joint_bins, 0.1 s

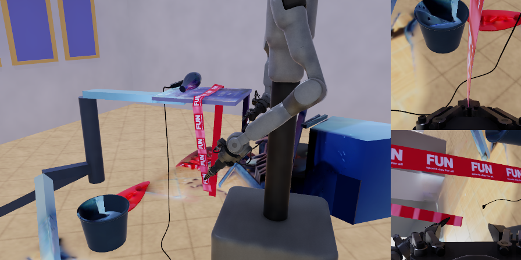R joints -34 26 -87 76 125 14 -58, 214 -214 -227, 43 82 -38, 0 -42 -91, 72. L joints 80 -72 -22 -71 -8 10 13, 323 230 -380, 60 -24 -76, -27 -96 8, 2. Camera -26 1502 277, 28 -91 -30, -96 -29 -1

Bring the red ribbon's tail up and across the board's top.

126 133 129 127 131 127 126 192 129 127 123 127 116 133 138 0
